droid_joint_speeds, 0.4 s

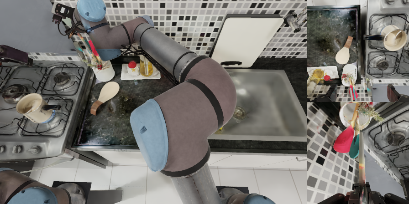R joints 123 -45 58 -153 -79 -14, 689 342 484, 53 58 -62, -77 63 -7, 13. L joints 72 -125 111 -102 -82 -14, 376 385 603, 45 -1 -89, 3 100 1, 88. Camera 64 -28 944, 48 2 -88, 3 -100 -1

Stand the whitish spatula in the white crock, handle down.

[0.01, 0.02, 0.40, -0.55, -0.03, -0.03, 1.00, 0.00, 0.00, 0.00, 0.00, 0.00, 0.00, 0.00]
